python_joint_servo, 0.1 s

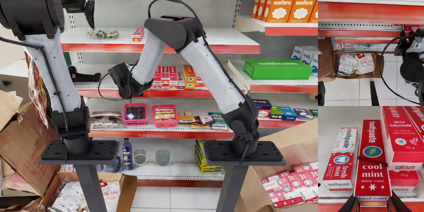R joints 56 135 71 29 51 26, 401 125 18, 94 0 -35, 1 -100 2, 31. L joints 14 78 99 -85 7 11, 275 277 305, 44 -2 -90, 2 -100 3, 98. Camera -411 -5 414, 85 2 -52, 2 -100 -1
right.servo_j([0.973, 2.351, 1.246, 0.513, 0.883, 0.454])
right.gripper.move(0.031)
left.servo_j([0.237, 1.365, 1.720, -1.482, 0.121, 0.184])
left.gripper.move(0.098)

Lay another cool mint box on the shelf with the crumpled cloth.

right.servo_j([1.109, 2.111, 1.121, 0.297, 1.035, 0.668])
right.gripper.move(0.024)
